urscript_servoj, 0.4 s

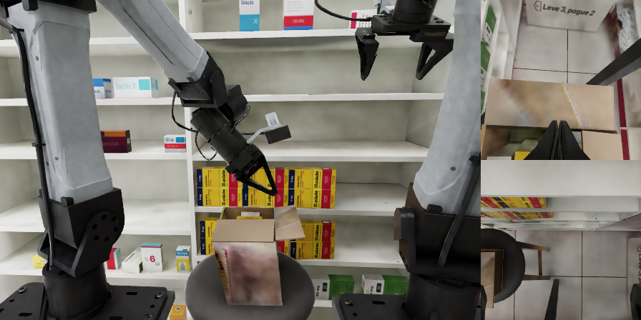R joints -13 78 98 -85 -7 -12, 274 -252 401, 44 2 -90, 2 -100 -1, 98. L joints -28 89 52 -35 40 50, 223 -31 190, -9 -68 -73, -99 -3 15, 3. Camera -278 -8 368, 97 6 -24, 6 -100 -1
servoj([-0.2253, 1.3551, 1.7037, -1.4754, -0.1172, -0.2160]) # right
rq_move(0) # right
servoj([-0.4887, 1.5544, 0.9024, -0.6050, 0.6997, 0.8791]) # left
rq_move(248) # left

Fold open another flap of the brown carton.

servoj([-0.2860, 1.8324, 1.2265, -1.3181, 0.6398, 1.3727]) # left
